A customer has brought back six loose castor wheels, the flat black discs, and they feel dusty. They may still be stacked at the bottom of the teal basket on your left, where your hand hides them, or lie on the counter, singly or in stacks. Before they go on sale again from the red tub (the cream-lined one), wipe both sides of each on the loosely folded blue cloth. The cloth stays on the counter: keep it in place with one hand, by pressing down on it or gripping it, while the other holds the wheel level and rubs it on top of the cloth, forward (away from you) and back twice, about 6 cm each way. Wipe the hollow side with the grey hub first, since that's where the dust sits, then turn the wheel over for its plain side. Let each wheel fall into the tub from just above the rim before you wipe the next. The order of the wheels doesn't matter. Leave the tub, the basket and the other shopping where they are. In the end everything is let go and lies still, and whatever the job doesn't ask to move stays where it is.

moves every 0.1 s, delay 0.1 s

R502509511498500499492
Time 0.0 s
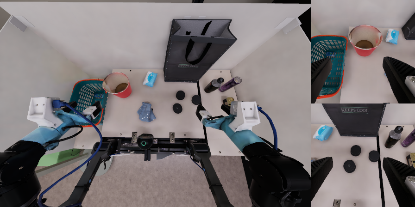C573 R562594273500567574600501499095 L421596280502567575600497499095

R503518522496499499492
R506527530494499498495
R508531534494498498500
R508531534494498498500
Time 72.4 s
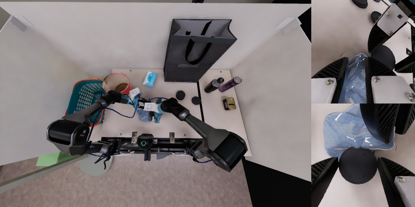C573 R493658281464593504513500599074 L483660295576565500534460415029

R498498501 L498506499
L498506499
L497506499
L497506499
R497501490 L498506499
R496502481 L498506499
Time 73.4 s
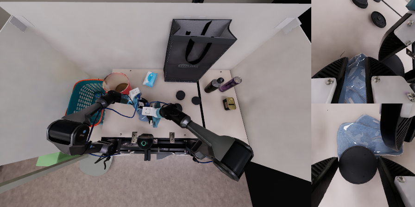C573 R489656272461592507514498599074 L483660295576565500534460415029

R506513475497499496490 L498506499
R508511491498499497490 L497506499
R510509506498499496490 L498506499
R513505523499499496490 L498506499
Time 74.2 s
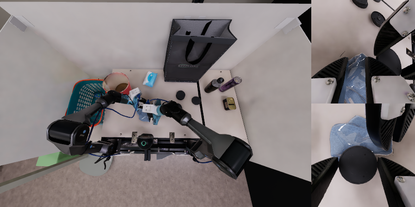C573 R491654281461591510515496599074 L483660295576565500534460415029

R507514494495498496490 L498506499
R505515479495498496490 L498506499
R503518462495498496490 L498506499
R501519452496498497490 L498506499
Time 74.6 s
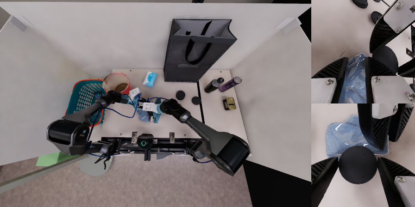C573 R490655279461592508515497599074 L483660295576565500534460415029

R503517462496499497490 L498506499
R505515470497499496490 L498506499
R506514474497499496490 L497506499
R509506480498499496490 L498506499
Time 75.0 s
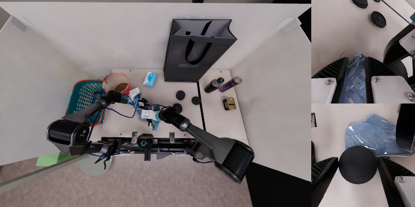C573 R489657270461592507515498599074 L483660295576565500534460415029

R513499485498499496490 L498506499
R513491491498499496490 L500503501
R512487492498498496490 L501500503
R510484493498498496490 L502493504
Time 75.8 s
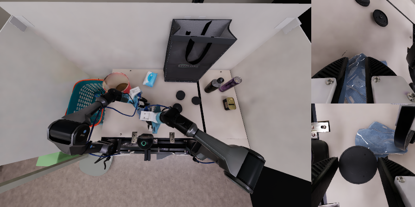C573 R489644267460591507514498599074 L482659297572569499537460416029

R503491494493505500490 L513451510504500494540
R499491495490509503490 L516447508504498491540
R494491494487512505490 L517445507505497489525
R491490494484514507490 L514445506504495488512
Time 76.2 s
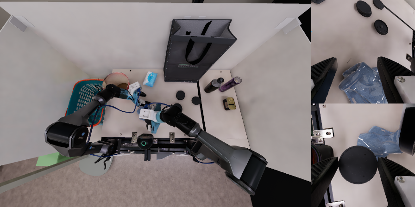C573 R487638267456590506522505597074 L484650302574567504539462416083

R489489494483516509490 L511443506504493487500
R487488495482516510490 L502443506504490488500
R486488496481516510490 L493443506503489488500
R486485497481515510490 L485446506502487488500
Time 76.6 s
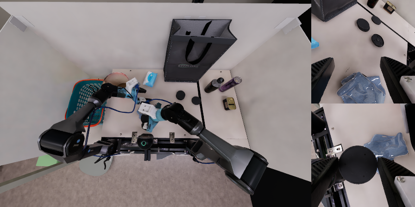C573 R482632267445583501538524589074 L485638305579560514543462418085

R486485498480515510490 L480450505501486488500
R486485498480514510490 L481452500500486487500
R486485498479513510490 L482451498499487486500
R486484499479512510490 L487449495499488486500
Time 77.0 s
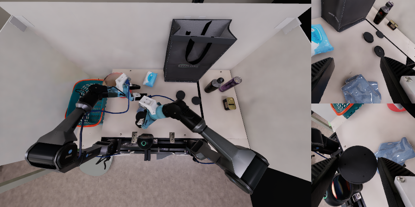C573 R477623269433574499548545575074 L477628309580553528554457428085

R486482500478512510490 L490447493499489485500
R487481501478512510490 L494445489500490484500
R487479501478511511490 L495444487500491484500
R488478501478510511490 L497443485501492483500
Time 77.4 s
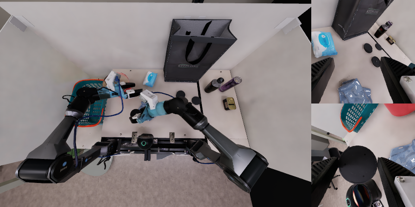C573 R472614271422563497550565557074 L473616309581544540559449437085

R489477502477509512490 L498443485501493483500
R490476503477508512490 L499442483502494482500
R490475504477508512490 L499441482503494482500
R491474506477507512490 L499440480503495482500
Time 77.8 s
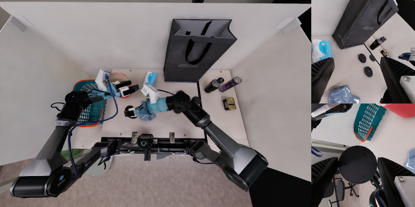C573 R469603273413548496544582535074 L471602307581532549557440444085

R491472507477507513490 L499439480504496481500
R494472508477506513490 L498439479504496481500
R495472509477506513490 L497439478505497481500
R498472511477506514490 L496439477505497482500
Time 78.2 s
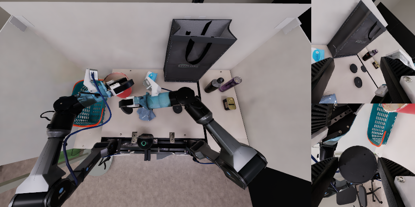C573 R466591277405533498532594512074 L468588305581517557551432448085

R501472512477505514490 L496440476505498482500
R505472515478505515490 L496442472505498483500
R508472518479505515490 L495444469505499484500
R508475518481504514490 L496452467505500487500
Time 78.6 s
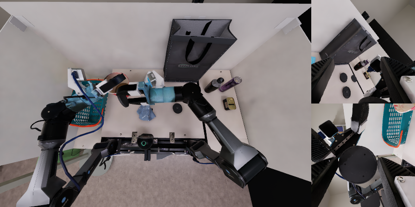C573 R468580283401515503515598489074 L465575301578503563543425450085

R506480516484503512490 L499462468505501489500
R504485513487501509490 L502469470505502492500
R503491510490500507490 L504475473504502493500
R502495508492499505490 L504480476504503494500
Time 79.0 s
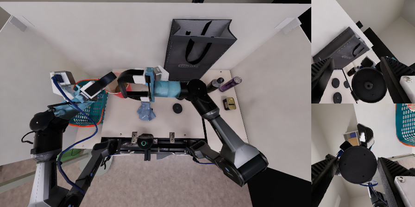C573 R470571288400504508502597476074 L463568297575496565539422451085

R501498507493498504490 L505483477504503495500
R500499505494498503490 L505484479504503496500
R500501505494498503490 L506484479504503497500
R500501504495498503490 L506484479504503497500
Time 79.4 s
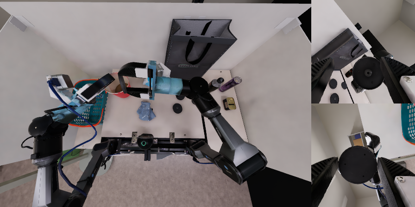C573 R471568290400499509497596472074 L462567295574494567537421451085

R500501505495498502490 L506485479504503497500
R500501505495498502490 L506486479503504497500
R499504503496498501490 L507486481504504497500
R498507501496498501490 L508485482504504497500
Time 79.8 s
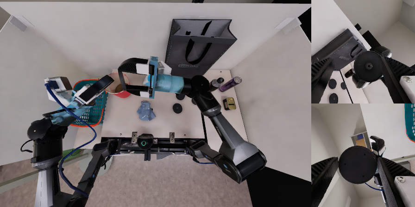C573 R471565291401497510494595470074 L461567293574494567537420452085

R498508501497497500490 L508485483504504498500
R498509501497497500490 L507485484504504498500
R498510501497497500490 L507485485504504498500
R498510500497497500490 L508485484504504498500
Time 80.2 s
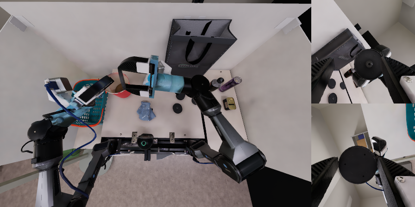C573 R471565292401496510493595469074 L462566292574493567536420452085

R498509500498498499490 L507487487504503499500
R499507499 L504491491503502499500
R500505499 L502494495
R500503499 L501497498
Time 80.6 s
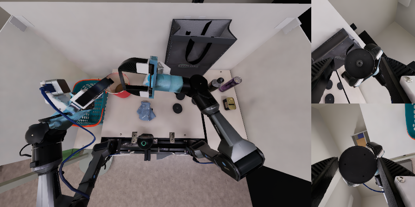C573 R471567291400497508494594467074 L463563289576490565533421448085

hold
hold
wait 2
R500501501 L506504503
R500502501501499500490 L512506506
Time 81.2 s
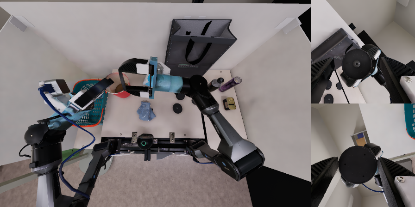C573 R471567291400497508494594467074 L464563288577489563533422447085

L513508508
L509509510
L507510510
L507510510498498501500
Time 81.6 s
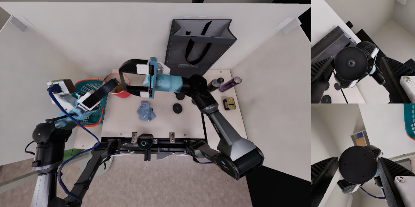C573 R471568292400497508495594467074 L469563289577488563532422446085

L506510509
L505509509
L506510509
L505510508
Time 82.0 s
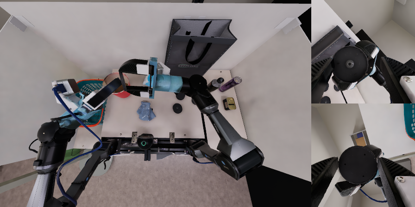C573 R471568292400497507495594467074 L471563289577488563533423446085

L504509507
L502509507
R499499498 L501509506
R499499498 L501509506
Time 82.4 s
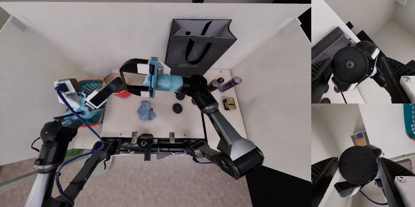C573 R471568292400497508495594467074 L471563290576488564533423446085

L501509505
L501509505
R500499498 L501508505
R500498498 L501508504
R500498497 L501507503
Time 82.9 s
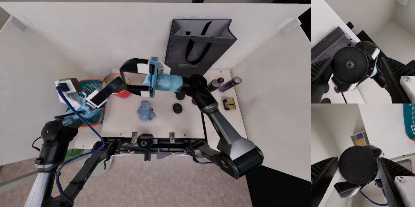C573 R471569293400497509495594467074 L471564291575488564533423446085

R500498497 L500506502
R500497497 L500505502
R500497497 L500504502
R500497497 L500503501
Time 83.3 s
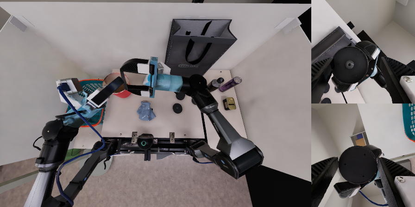C573 R471569293400498509495594467074 L472564291575488565534422447085

R500497497 L500503501
R500497497 L500503501
R500497497 L500503501
R500497497 L500502501
R500497497 L501502500
R500497497 L501502500
R500497497
R500497497
R500497497
R500498497
R500498498
R500498498
R500498498
R500498498
R500498498
R500498498
R500498498
R500498498
R500498498
R500499498
R500499499
R500499499 L495501499500500501509
L490501499500500501509
R499499499 L490504500500500500506
R501506510499503499490 L491494498503500498500
R502507513499505499490 L491494501504499499500
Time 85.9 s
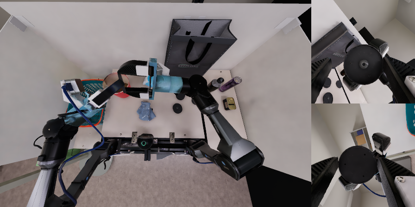C573 R470567289400496504495594467074 L471568291578491562532420449095

R502506513499505499490 L495494503504498500500
R503505513499505499490 L498493504504497500500
R503503511499504499490 L499491503504496500500
R502502509 L500491503504496500500
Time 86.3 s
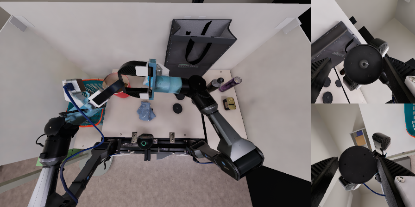C573 R471568290400497506495594467074 L471569292578491562532420449095

R501501506 L501491502505497501500
R500501504 L500491501505498501500
L499490499505498501500
L498490498505498500500
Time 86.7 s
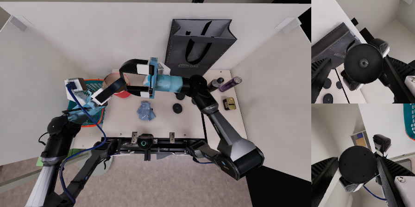C573 R471568292400497508495594467074 L471570294577492564533420450095

L498489498505498500500
L498489498505498501500
L498489497505498501500
L498490497504499500500
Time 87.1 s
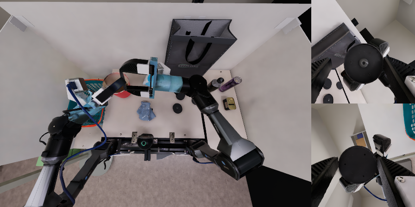C573 R471568292400497508495594466074 L471570294576491564533420450095

R500500498 L498491498503499500500
R500500498 L499493498
R499500498 L499494499
R500501498 L499495499
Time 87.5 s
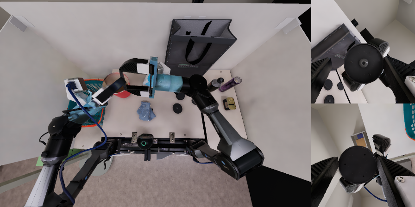C573 R471568292400497508494594467074 L471569294576491564534421449095

R500501498 L500495498
R500502499 L500496498
R500502498 L499496499
R500502499 L500497498
R500502499 L500497499
R500502499 L499498500
R500502500 L500498499
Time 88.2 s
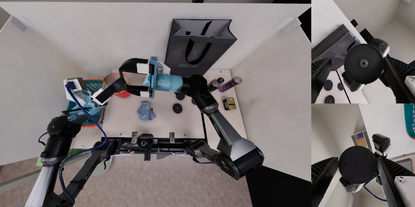C573 R471568292400497508494594467074 L471569294576491564535422448095

R500502500
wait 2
R500502500
R500502501 L501495497500500500491
L503491495500500500491
L503492496500500500495
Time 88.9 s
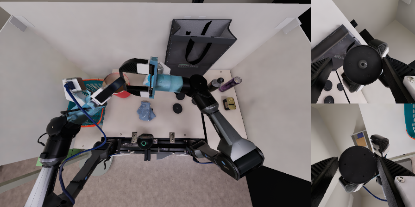C573 R471568292400497508494594467074 L471567293576490565534422448087

L502496497
L501500499501501500469
L502501498501501501469
L502501498501501501481
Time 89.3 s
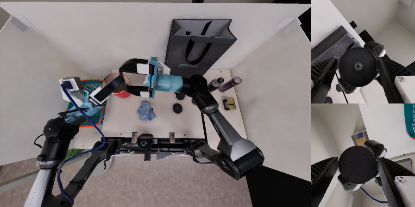C573 R471568292400497508494594467074 L471566293575490565534421449072

L501502499500501501484
L501502499500501501484
L501501499500501501484
L502501498
L502501498
R500500500500500500514 L502501499
R500500500500500500514 L501501499
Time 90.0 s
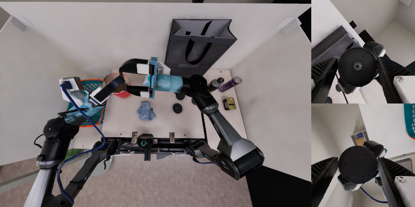C573 R471568292400497508494594467075 L471566293575490565534421449072

R500500500500500500511
hold
L498499502
L498499503
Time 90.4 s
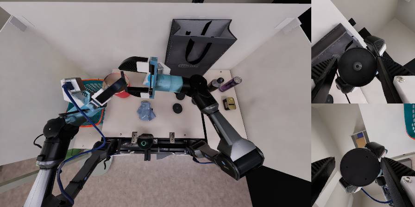C573 R471568292400497508494594467086 L472567292577491563534422447072

L498499502
R503501501 L495498501
R506502502 L492498500
R510502504 L488497497
R512503505 L488496493
R510503504 L488495490
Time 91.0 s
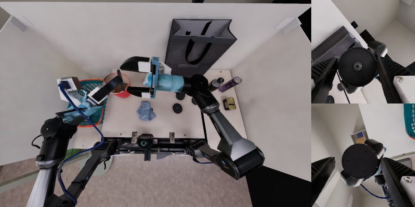C573 R473568292400497507494594467086 L468566293575491566535421450072

R507502503 L488494489
R505509506503501499460 L496505491501503505490
R504517509507502498460 L505516493500504510490
R503527514509503496460 L513529496499506515490
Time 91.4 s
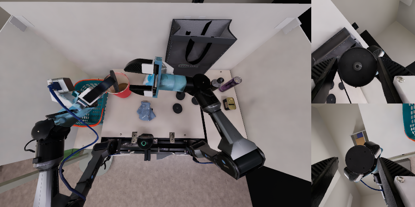C573 R475570293400497508495595470054 L465567292576494565537422449072

R503533517510503495475 L517539498498507518490
R502529516508503496487 L515533498499507515490
R502531517508503495500 L514537498498507516490
R503534517509503494500 L513541498498507517490
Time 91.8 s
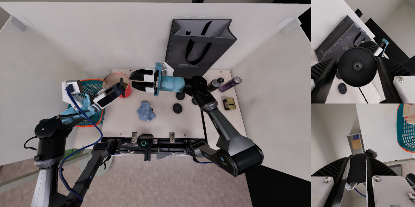C573 R475578296400501510499598481029 L469577290580507560546429447072

R503532517508503494500 L513539498498507516490
R503536516509503493500 L512543498498508517490
R502540516510502492500 L512545497498508518490
R502536514508502492500 L510539497499507515490
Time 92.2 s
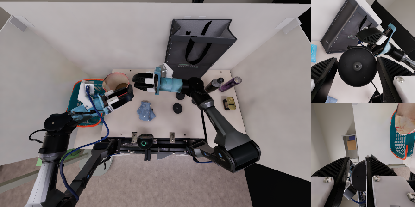C573 R476587300401505511505600492029 L473590289582524552554437444072

R502540513509502491500 L509541497499508516490
R502543511510502490500 L509543497499509517490
R502537510509501492500 L508536497500508515490
R502541509509501491500 L507539495500509516490
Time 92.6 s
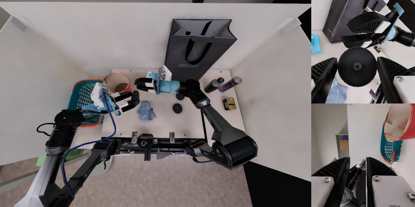C573 R476597302401512512513599503029 L475603287582538543558446439072

R503544508510500490500 L507542493501510518490
R503537507508500491500 L505534494501508514490
R504541505509499490500 L504536492501510515490
R504545504510499490500 L504539491501512517490
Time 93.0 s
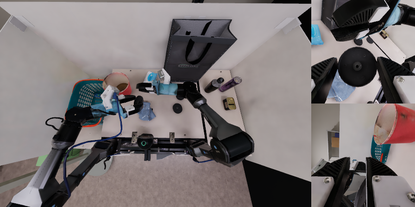C573 R476606302402518512520597514029 L477613285579551535559456432072

R504537504508499492500 L503531493501509513490
R505540504509498491500 L502533491502510514490
R506543503510497490500 L501536489503512516490
R509550501512497488500 L500542487503515519490
